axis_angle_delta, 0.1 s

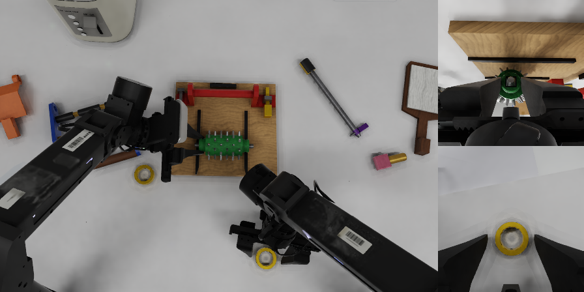R 112 -97 16, -49 9 -87, 19 98 -1, 62. L 336 48 47, 1 -77 -64, 100 1 -1, 28. Camera 160 5 759, 24 0 -97, 2 -100 0

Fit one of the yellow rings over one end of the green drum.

right gripper: 5.8
left gripper: 0.0
